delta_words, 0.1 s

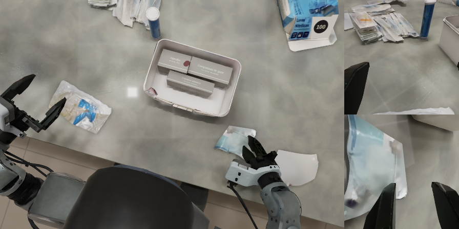R 196 631 -32, -18 71 69, 20 -66 73, 31. L -269 523 89, 59 25 77, 80 -3 -60, 82. Camera 695, 0 100 7, 100 0 0

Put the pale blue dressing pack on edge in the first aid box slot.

R left 4 down 3 tipaway 2 ccw 5 tipright 3 close 1
